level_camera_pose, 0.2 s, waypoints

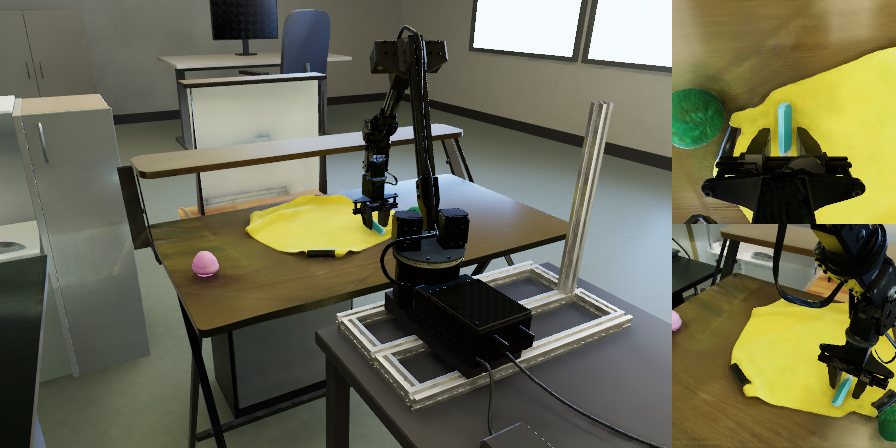R 81 412 996, 0 100 1, -91 0 -42, 28. Camera 430, 0 39 92, 100 0 0
R520603499500600501409500458028

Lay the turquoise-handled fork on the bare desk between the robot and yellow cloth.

R520604498499600500409499459029
